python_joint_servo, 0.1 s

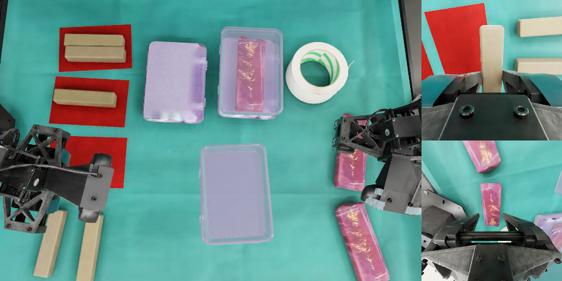R joints 3 -20 60 -1 50 -74, -14 -285 56, 0 -1 -100, 18 98 -1, 64. L joints -21 -15 47 -2 58 -10, -81 249 87, -1 1 -100, -99 16 1, 25. Camera -134 10 680, 21 -3 -98, 0 -100 3
right.servo_j([0.061, -0.348, 1.046, -0.011, 0.878, -1.296])
right.gripper.move(0.064)
left.servo_j([-0.369, -0.254, 0.822, -0.027, 1.015, -0.172])
left.gripper.move(0.025)

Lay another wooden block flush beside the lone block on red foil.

right.gripper.move(0.065)
left.servo_j([-0.221, -0.287, 0.850, -0.022, 1.012, -0.064])
left.gripper.move(0.014)
